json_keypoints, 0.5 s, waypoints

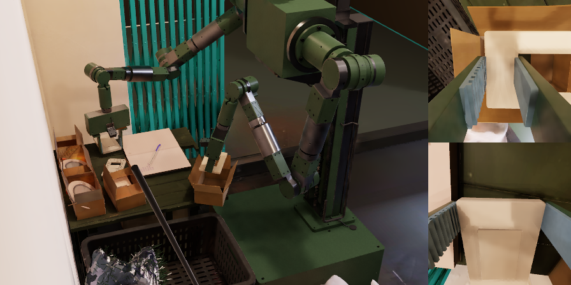R 622 -304 29, 0 0 -100, 99 15 0, 72. L 372 90 130, 22 -13 -97, -54 -84 -1, 24. Base. Camera 887 1505 1128, -30 -80 -52, -94 35 0
{"right": {"points": [622.7, -303.8, 149.3, 576.8, -310.8, 29.5, 667.6, -296.6, 29.1]}, "left": {"points": [345.2, 106.1, 246.4, 359.7, 71.6, 130.2, 383.9, 109.0, 130.7]}, "base": [0.0, 0.0, 0.000]}

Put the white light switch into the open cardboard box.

{"right": {"points": [621.1, -302.1, 165.8, 581.6, -308.8, 46.2, 658.4, -296.2, 45.4]}, "left": {"points": [352.6, 104.6, 195.4, 365.5, 79.4, 77.7, 382.8, 106.3, 78.2]}}
